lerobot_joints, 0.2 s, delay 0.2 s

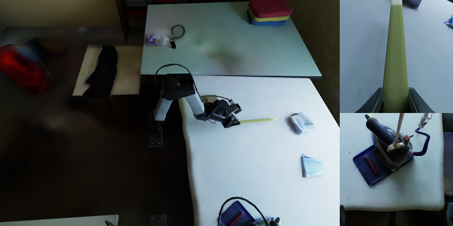R joints -12 77 99 -84 -7 -11, 274 -306 319, 49 2 -87, 2 -100 -1, 98. L joints 0 105 38 41 4 -21, 454 259 69, 89 -6 -44, 11 -93 35, 25. Camera 55 -208 967, 3 52 -85, 100 -6 0
{"right_j1.pos": -11.8, "right_j2.pos": 76.5, "right_j3.pos": 99.0, "right_j4.pos": -84.2, "right_j5.pos": -6.8, "right_j6.pos": -11.1, "right_grip.pos": 100, "left_j1.pos": -0.1, "left_j2.pos": 104.8, "left_j3.pos": 37.6, "left_j4.pos": 41.0, "left_j5.pos": 3.6, "left_j6.pos": -21.3, "left_grip.pos": 25}

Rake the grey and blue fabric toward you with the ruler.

{"right_j1.pos": -11.8, "right_j2.pos": 76.5, "right_j3.pos": 99.0, "right_j4.pos": -84.2, "right_j5.pos": -6.8, "right_j6.pos": -11.1, "right_grip.pos": 100, "left_j1.pos": 4.1, "left_j2.pos": 113.5, "left_j3.pos": 55.7, "left_j4.pos": 41.0, "left_j5.pos": 16.5, "left_j6.pos": -41.6, "left_grip.pos": 0}
